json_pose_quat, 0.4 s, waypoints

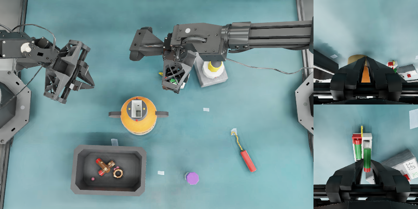R 91 -46 48, -4 -11 -99, 93 -36 1, 12. L 50 201 83, -14 -43 -89, 93 -38 4, 0. Camera -151 35 781, 20 -2 -98, 0 -100 2
{"right": {"position": [0.091, -0.046, 0.048], "rotation": [0.035, 0.823, 0.565, -0.045], "gripper": 0.012}, "left": {"position": [0.050, 0.201, 0.083], "rotation": [0.145, 0.809, 0.539, -0.184], "gripper": 0.000}}

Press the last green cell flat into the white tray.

{"right": {"position": [0.090, -0.046, 0.046], "rotation": [0.036, 0.821, 0.568, -0.046], "gripper": 0.000}, "left": {"position": [0.047, 0.207, 0.073], "rotation": [0.125, 0.809, 0.545, -0.182]}}
